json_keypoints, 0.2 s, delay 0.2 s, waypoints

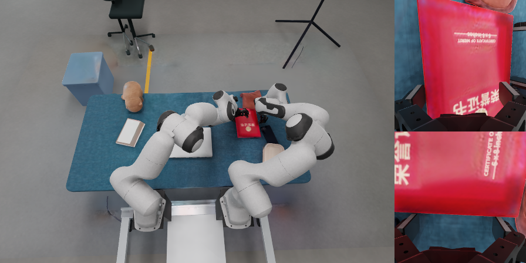R 552 -470 21, 0 11 -99, 100 4 1, 85. L 525 -336 46, 1 -56 -83, 1 -83 56, 85. Camera -189 -10 1253, 46 -2 -89, -3 -100 1
{"right": {"points": [551.5, -483.4, 140.0, 499.3, -472.6, 20.4, 604.1, -468.3, 21.0]}, "left": {"points": [523.8, -269.3, 145.2, 525.5, -379.9, 75.0, 524.2, -292.8, 16.4]}}

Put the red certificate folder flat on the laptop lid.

{"right": {"points": [550.0, -471.8, 168.1, 497.0, -459.0, 49.0, 601.8, -454.8, 49.1]}, "left": {"points": [522.1, -278.4, 175.7, 523.4, -389.9, 107.1, 522.3, -303.8, 47.3]}}
